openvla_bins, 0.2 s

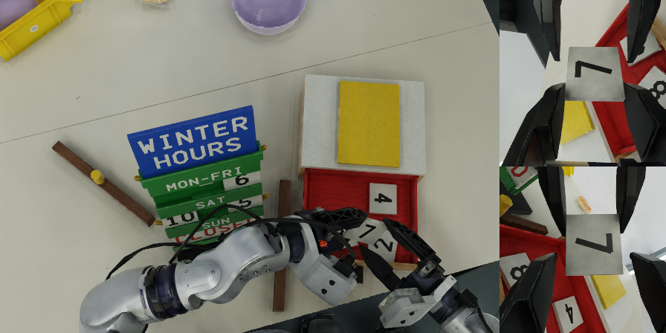R 174 98 816, -67 -68 31, 41 -68 -61, 56. L 139 81 812, 80 -9 60, -39 67 63, 41. Camera 939, 0 -31 -95

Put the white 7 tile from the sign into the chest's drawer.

127 128 129 128 128 129 171 128 128 128 128 128 128 0
